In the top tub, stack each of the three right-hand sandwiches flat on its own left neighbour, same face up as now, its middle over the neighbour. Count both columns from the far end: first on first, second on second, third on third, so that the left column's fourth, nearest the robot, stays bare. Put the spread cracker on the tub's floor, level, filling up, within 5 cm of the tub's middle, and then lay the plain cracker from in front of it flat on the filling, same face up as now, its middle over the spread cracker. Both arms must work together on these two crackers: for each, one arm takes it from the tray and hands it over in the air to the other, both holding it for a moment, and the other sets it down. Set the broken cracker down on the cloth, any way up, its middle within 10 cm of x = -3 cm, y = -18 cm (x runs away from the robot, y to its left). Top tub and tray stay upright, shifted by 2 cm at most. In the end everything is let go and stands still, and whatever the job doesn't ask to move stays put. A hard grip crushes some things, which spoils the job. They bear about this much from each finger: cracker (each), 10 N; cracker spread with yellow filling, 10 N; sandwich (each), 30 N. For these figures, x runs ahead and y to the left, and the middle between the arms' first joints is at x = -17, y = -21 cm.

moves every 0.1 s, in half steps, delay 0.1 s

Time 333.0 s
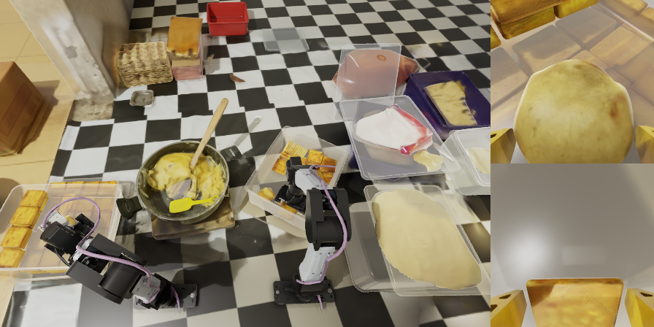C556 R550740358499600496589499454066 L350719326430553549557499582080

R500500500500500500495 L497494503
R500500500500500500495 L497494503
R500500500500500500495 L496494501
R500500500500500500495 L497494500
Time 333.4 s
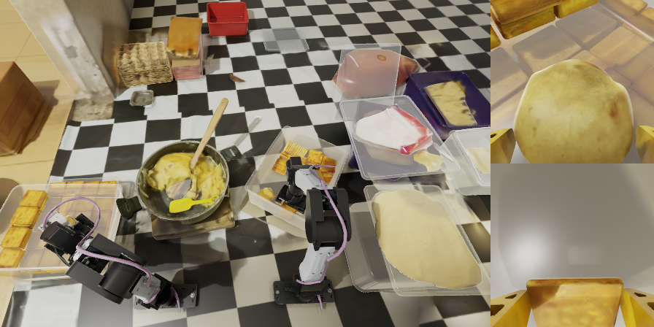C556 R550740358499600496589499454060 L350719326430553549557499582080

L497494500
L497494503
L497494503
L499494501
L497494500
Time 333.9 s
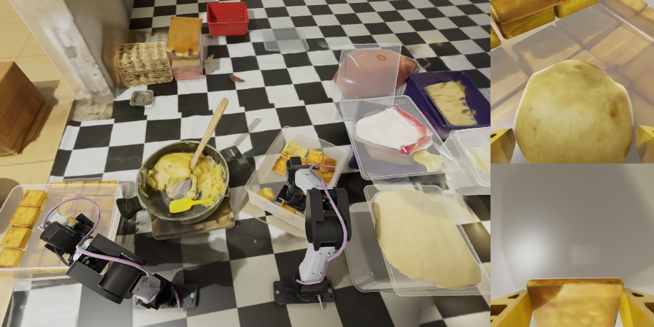C556 R550740358499600496589499454058 L350719326431553549557499582080

L497496500
L499496501
L499496501
L499496501
L499496501
L499496501
L499496501
L497496500
L499496501
L499496501
L499496501
L497496500
L497496500
L499496501
L499496501
L499496501
L497496500
L499496501
L497496500
L499496501
L499496501
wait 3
R500494500 L500488497
R500488500 L503478497
R500462500501502499500 L508450500500502503500
R500434500501504499500 L515424502500506503500
R500388503506510497500 L526390514500514503500
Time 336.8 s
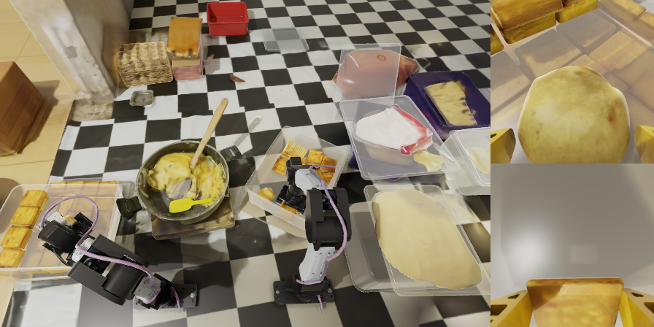C556 R550739356499600493589498454058 L350713327430552549557499582080

R499350511513514496500 L538374527499524499500
R498330507514518495500 L573396545493534493496
R500330494510520493500 L605426559488542484500
R483356481503522494500 L647472567481548476500
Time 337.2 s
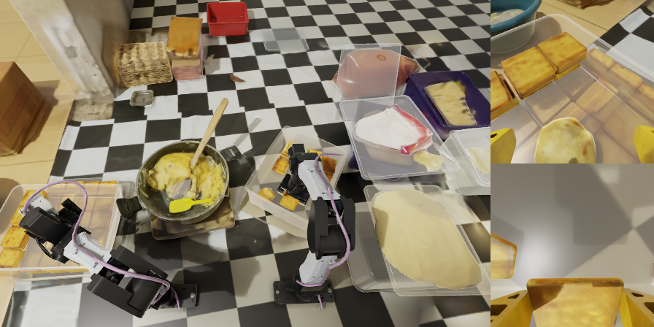C556 R549716361500600503586501449058 L355690333433547558566501576078

R466378471499522496500 L667498565479550473500
R430414464496520498500 L683514553481558479500
R403436461494522500500 L686516542485562486500
R382458461496524501500 L687518534492570494500
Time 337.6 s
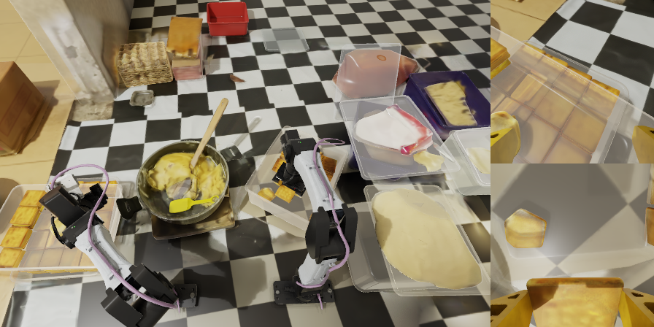C556 R539702358502600503584500445058 L380686345455555570584500554077

R371470468496526501500 L691528530496576496500
R375480475494528503500 L691538527496580496500
R378484481496530504500 L690536528499582496500
R399484483496528504500 L689528524502580496500
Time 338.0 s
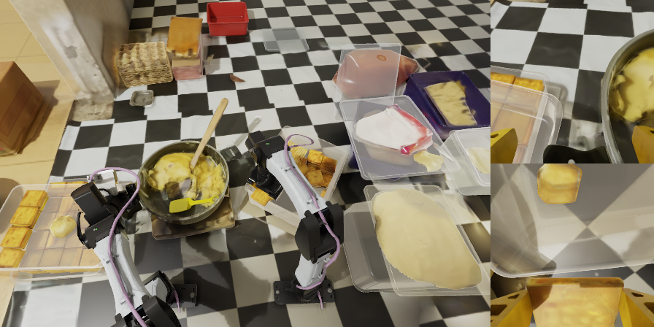C556 R519699354502600501582499442058 L406686351481555582597500523077

R413484484497526506500 L686526515503578497500
R441486488497524506500 L683520500503572497500
R459488491497520503500 L675518488506568497500
R479490492497516503500 L667514473506560497500
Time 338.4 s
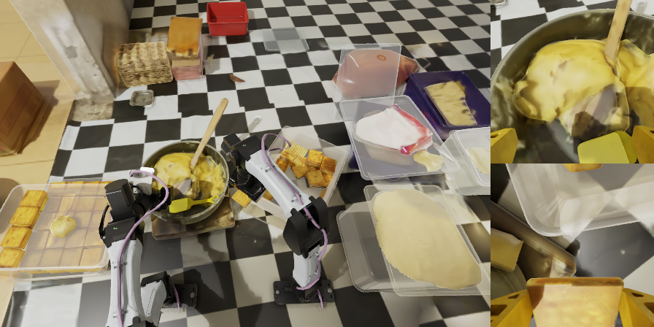C556 R505698352502600500577499436058 L439688354520553583597499478077

R489490497498510504500 L661514463506556497500
R494490497498508504500 L654510450504548496500
R496490498498506504500 L644510445503540497500
R496490498500506503500 L635512443503532497500
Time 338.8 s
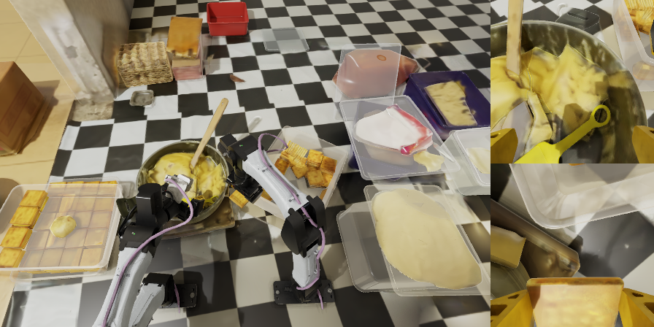C556 R504698351502600500575498434058 L468688346547550573584499446077

R496490498500506503500 L627514447501528499500
R497492500 L605522470500518497500
R497494500 L585526493501510499500
L560534524
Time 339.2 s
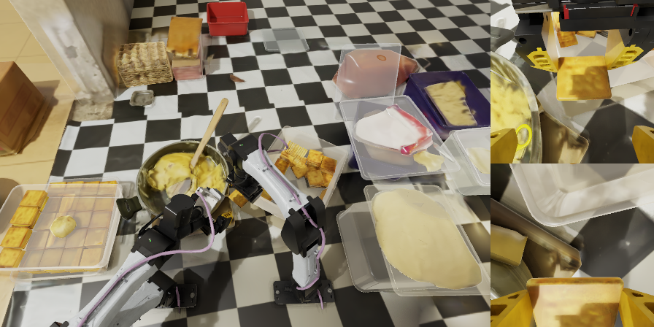C556 R504697351501600500573499432058 L490688337562548562571499430077

L546542539
L536536546503494497500
L533528543504496496500
L528514534507496493500
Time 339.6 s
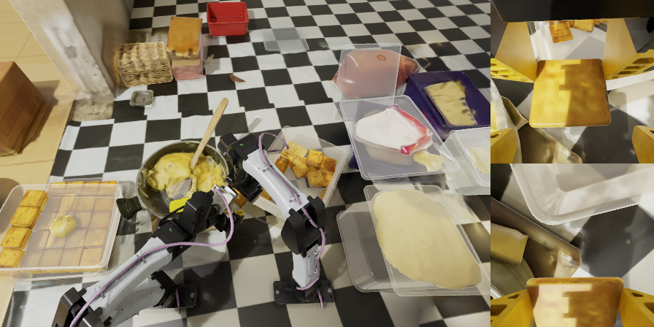C556 R504697351500600499573499432058 L496696343559552562573499431077

L521510524506498495500
L512504511504498496500
L505504506
L501506501
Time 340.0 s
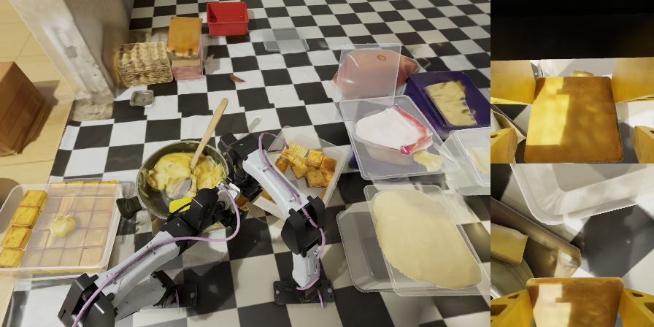C556 R504697351500600499573499432058 L499697346559550563573499432077

L500508500
L501508499
L501510499
L500510497
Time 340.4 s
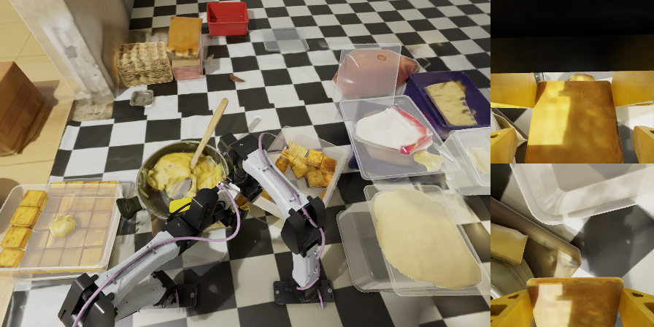C556 R504697351500600499573499432058 L499696347560549564573499432077

L499512499
L499508499
L499504499
hold
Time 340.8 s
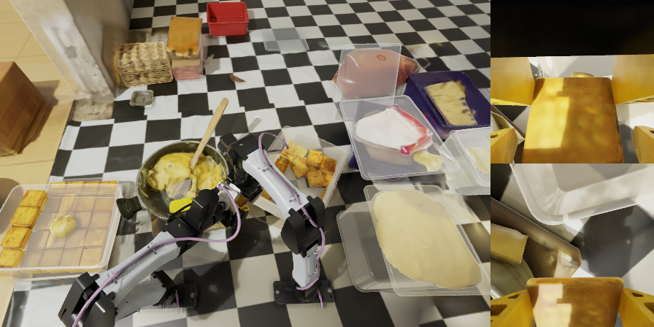C556 R504697351500600499573499432058 L499697346559549564573499432077

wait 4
L500500500500502500495
L500500500500502500495
L500500500500502500495
L501500499500502500495
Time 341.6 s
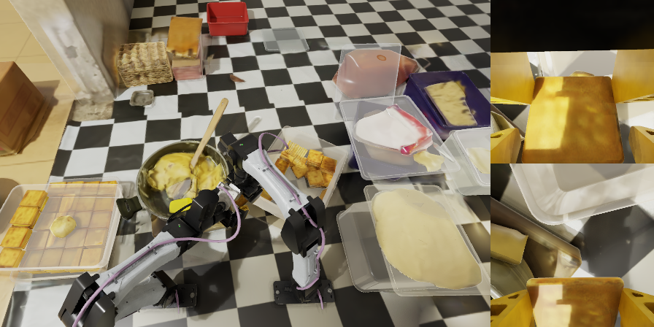C556 R504697351500600499573499432058 L499697346559549564573499432072

L501500499500502500495
L501500499500502500495
L501500499500500500495
L501500499500502500495
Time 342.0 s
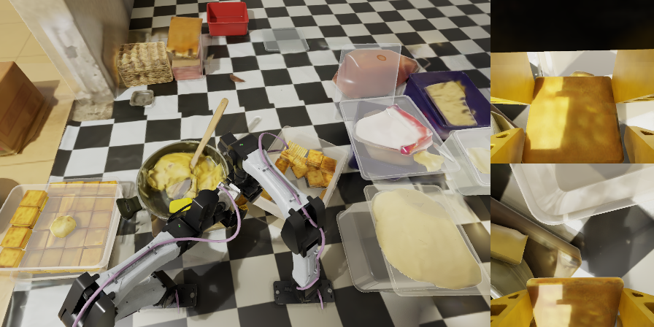C556 R504697351500600499573499432058 L499697346559549564573499432065

L501500499500500500495
L500500500500500500495
L501500499500500500495
hold
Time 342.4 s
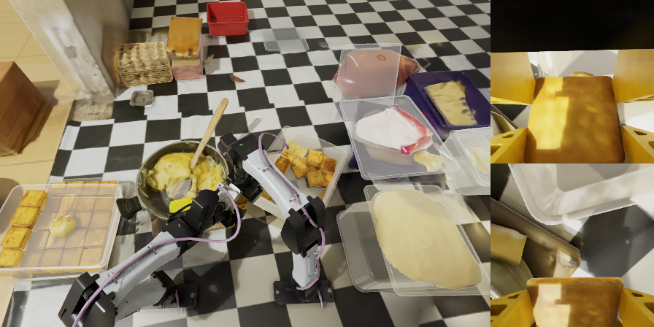C556 R504697351501600499573499432058 L499697346559549563573499432059

hold
hold
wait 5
R499500501500500500521
R499500501500500500521
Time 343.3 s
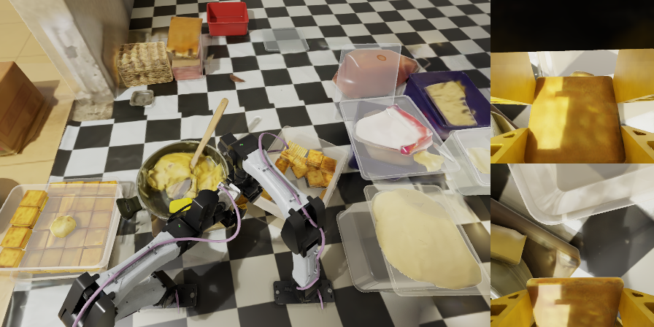C556 R504697351500600499573499432066 L499697346559549563573499432058

R500500500500500500513
R503500497
R503502494
R503502494
R503502494
R503502494
R503502494 L492496491
R503502494 L484494482
R503502494 L461488465
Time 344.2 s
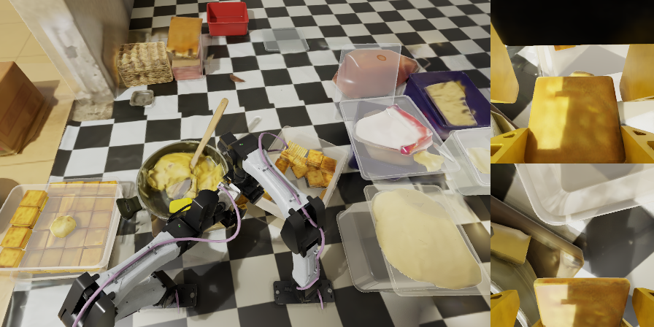C556 R503697352500600500573500432079 L499697346560549564573499432058

R503502494 L443482452500498500500
R506500497 L413482466499488501500
R506498500500502500500 L392490484496480504500
R533498522500522500500 L365504517491468508500
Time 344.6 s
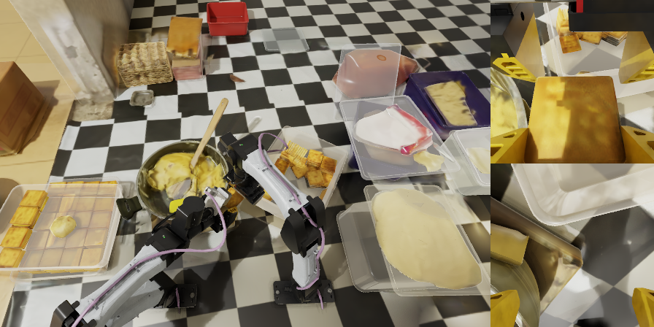C556 R504697352500600500573499432079 L486690342556544570579499438058

R559500541501540499500 L352512533488462508500
R590502564502562496500 L346512539487460506500
R605504578503574494500 L352498536490462504500
R606506582503578494500 L357484527496462501500
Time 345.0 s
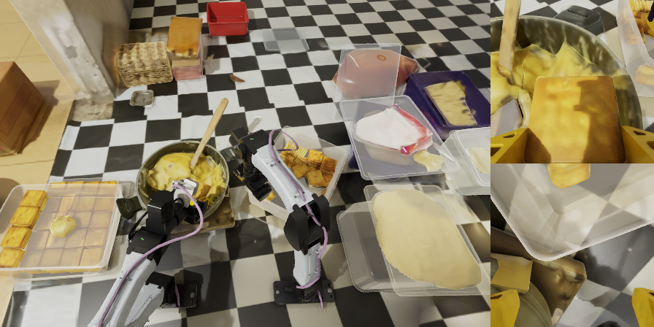C556 R515698359501600499554499416079 L458693350531549581594499465058

R605506586506580495500 L359474522500460500500
R590514575503572497500 L357478505500458500500
R576524563501564499500 L353482495500454500500
R546550542500548506500 L350484479500450500500
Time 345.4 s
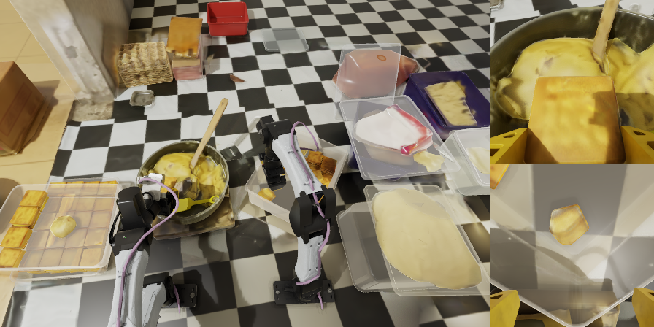C556 R531700371502600499518498402079 L431692352505551586600499495058

R521570532501534513500 L349484470500448500500
R495592518502520520500 L346482461501446501500
R478600514504512529500 L344482458501444501500
R468594515511508533500 L342484459501444501500
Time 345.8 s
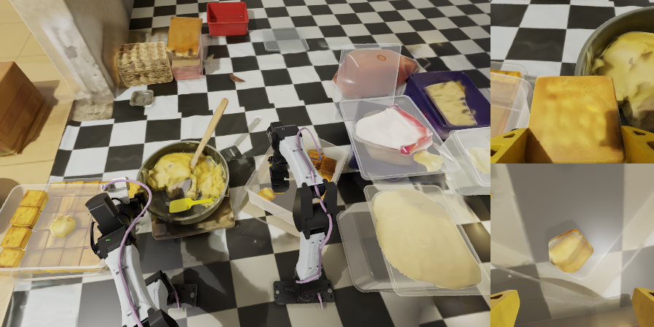C556 R534716370498600491505491401079 L404694345476553581595498530058

R466582522515506535500 L335478460504442504500
R469560528521506532500 L329474460505438506500
R470542532521504529500 L325470458505436509500
R476522533520502522500 L338480458507440510500
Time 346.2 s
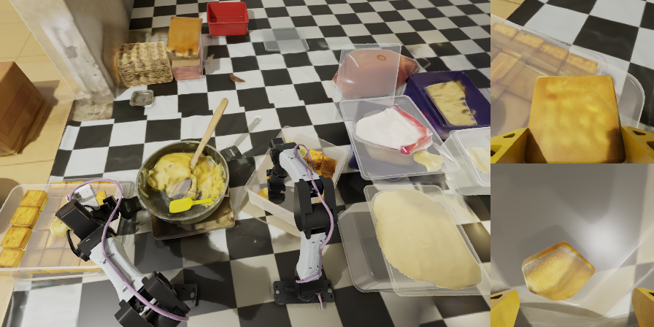C556 R531732368486599491503491400079 L378696338453556568581497559058

R480508532517502519500 L348492457507444510500
R486496526515502514500 L376516455507456510500
R492492518511502509500 L396530456507464510500
R496488514508502506500 L421530463506474513500
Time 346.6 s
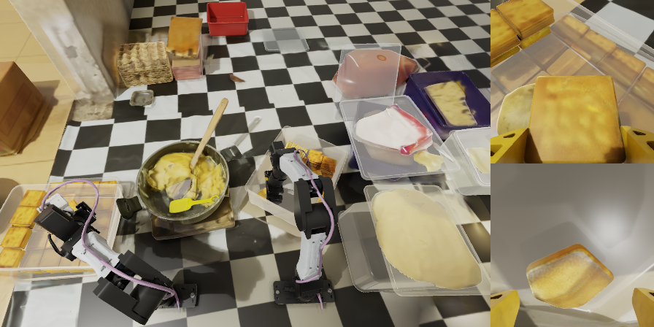C556 R529734371481598495503496400079 L358702331437556554564498577058

R498488513507502507500 L441536470507480510500
R498488510505502506500 L461522481505488509500
R498486510505502506500 L471504489505492509500
R498488507504500504500 L480490496504494507500
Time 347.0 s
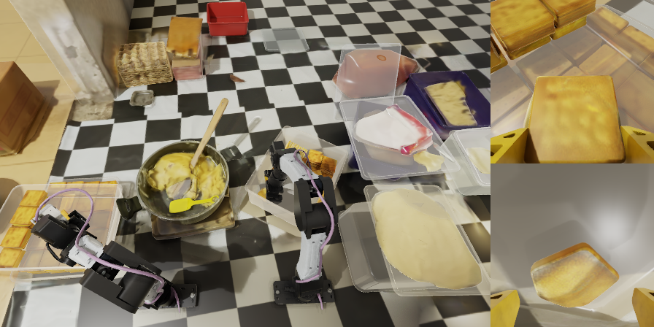C556 R529734371479598496503497400079 L352709327432554550558499581058

R500488506 L486490496503496506500
R498490504 L490496495
R500492503 L492500497
R500496503 L493500495
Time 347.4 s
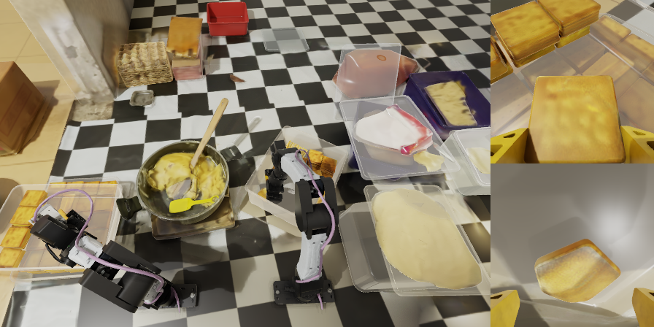C556 R529733372478598498502498400079 L351707327431552550558499581058

L493502495
L493500495
L494500497
hold
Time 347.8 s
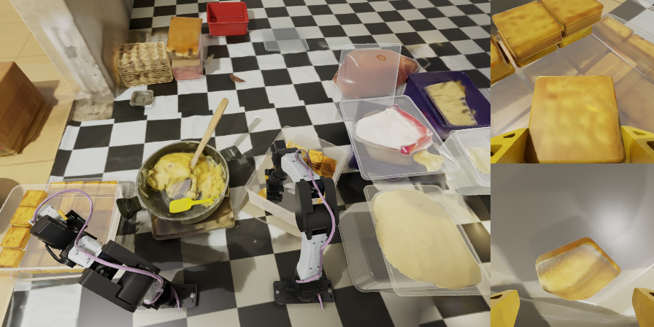C556 R529733372478597498503498400079 L351708327430552549557499582058

hold
hold
hold
hold
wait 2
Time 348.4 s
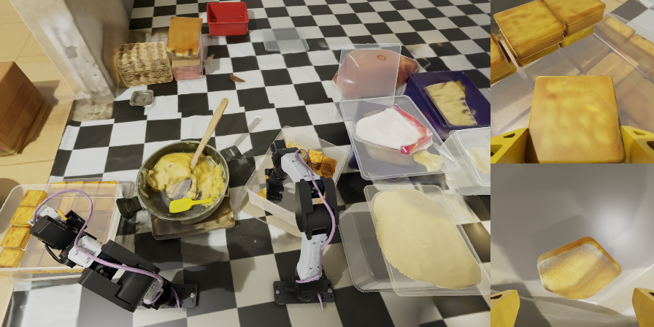C556 R529733372478597498503499400079 L351708327430552549557499582058

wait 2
R499506499
R497512497
R496518496
R495520494
R492526491 L499498501
R492530488 L499500501
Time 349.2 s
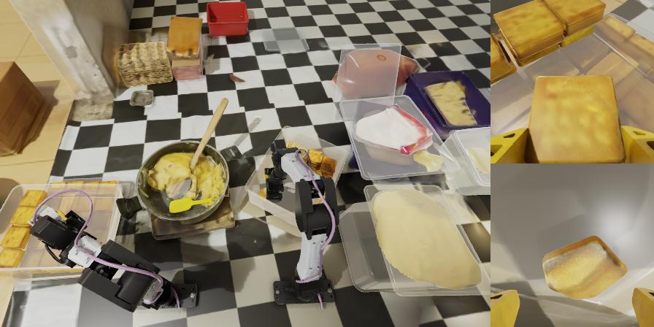C556 R528733373478597500503500400079 L351708327430552549557499582058

R492532485
R494532487 L500500500
R495534486 L500504500
R494536487 L500510500
